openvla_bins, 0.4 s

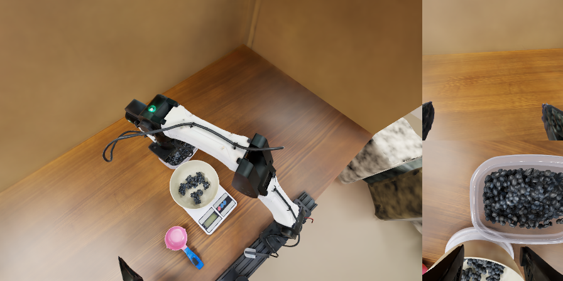R -137 41 664, -7 41 91, 60 -71 37, 45. L -275 344 500, -58 -68 45, 82 -50 29, 96. Camera 766, 0 -43 -90

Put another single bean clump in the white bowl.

129 129 139 126 132 127 123 128 128 128 128 128 128 255
